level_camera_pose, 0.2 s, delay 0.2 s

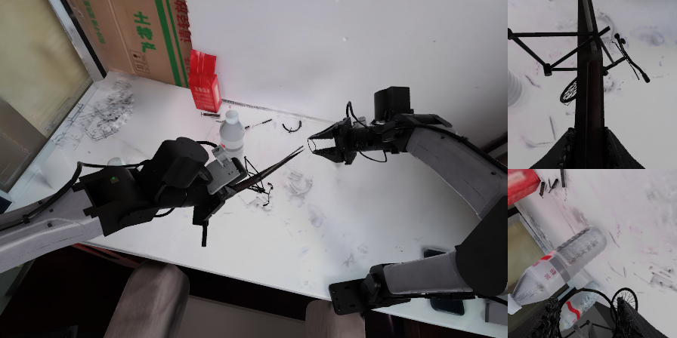R 199 514 370, -75 61 27, 35 70 -62, 39. L -18 506 228, 62 70 36, 50 0 -86, 20. Camera 678, 6 87 49, 100 -7 0
R550629342425561527535570438039 L495626307562570536550500414020

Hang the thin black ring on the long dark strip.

R549630345425560528535571439034 L495626307562570536550500413000
